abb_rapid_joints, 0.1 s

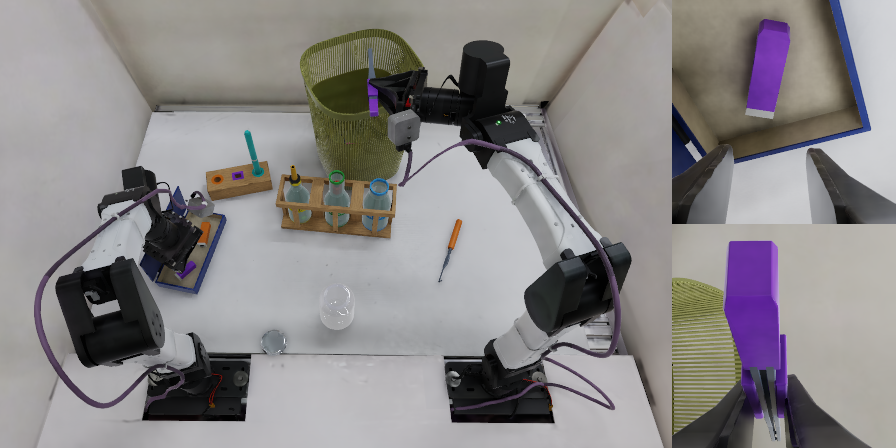R joints 17 93 96 -16 -56 -91, 416 -47 401, 27 95 -14, 22 8 97, 14. L joints 16 83 56 -55 8 47, 234 375 75, 17 -10 -98, -51 -86 0, 31. Camera -167 14 940, 50 1 -87, 0 -100 -1
T_ROB_R: MoveAbsJ [17.3,93.1,95.9,-15.9,-55.9,-90.9], vmax, fine, tool0;
T_ROB_R: g_MoveTo 13.8;
T_ROB_L: MoveAbsJ [16.5,82.6,56.0,-54.7,8.5,46.9], vmax, fine, tool0;
T_ROB_L: g_MoveTo 30.6;

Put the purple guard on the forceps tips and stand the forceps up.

T_ROB_R: MoveAbsJ [17.3,93.2,96.4,-16.3,-55.9,-90.9], vmax, fine, tool0;
T_ROB_R: g_MoveTo 0.0;
T_ROB_L: g_MoveTo 29.8;
